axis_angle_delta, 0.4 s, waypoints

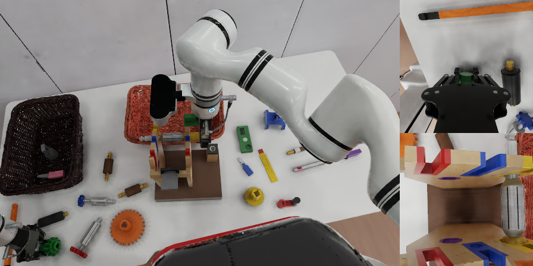R 404 -35 179, 2 1 -100, 99 -16 2, 35. L 251 433 16, -18 -9 -98, 98 -13 -17, 23. Camera 112 38 792, 44 -10 -89, -21 -98 0

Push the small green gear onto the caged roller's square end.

right position: 0.0 0.2 0.1; rotation: 0.90 -0.15 0.40 0.7; gripper: 0.0
left position: -0.1 -0.2 2.6; rotation: 0.00 0.57 0.82 0.6; gripper: 0.0
